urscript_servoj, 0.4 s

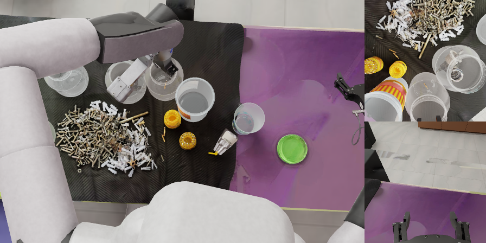R joints -9 8 22 -97 -11 28 41, 474 -316 217, 80 23 -56, 27 -96 0, 70. L joints -87 28 125 -78 58 -51 -22, 421 163 179, 0 0 -100, 53 85 0, 26. Camera 108 55 1270, 17 3 -99, 18 -98 0
servoj([-0.1532, 0.1478, 0.3890, -1.6944, -0.1851, 0.4855, 0.7203]) # right
rq_move(0) # right
servoj([-1.5164, 0.4917, 2.1800, -1.3624, 1.0042, -0.8930, -0.3864]) # left
rq_move(162) # left

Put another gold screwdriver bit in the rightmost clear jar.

servoj([-1.5034, 0.4601, 2.2189, -1.3280, 1.0107, -0.8621, -0.3508]) # left
rq_move(164) # left
